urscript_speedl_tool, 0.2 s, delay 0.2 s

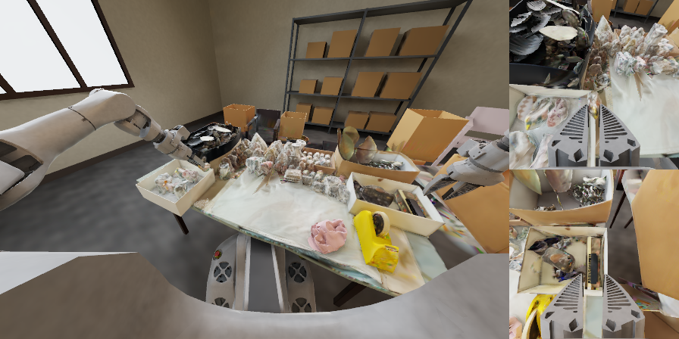R 709 407 397, 10 97 23, 91 0 -41, 49. L -286 413 620, 31 84 45, 91 -12 -40, 25. Base. Camera 587, 0 58 81, 100 1 0

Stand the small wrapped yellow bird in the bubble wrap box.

speedl(in_tool([0.000, 0.000, 0.000, 0.00, 0.00, 0.00]), a=5) # right
rq_move(149) # right
speedl(in_tool([0.000, -0.053, -0.014, 0.00, 0.01, -0.02]), a=5) # left
rq_move(224) # left
set_base([0.000, 0.000, 0.00])
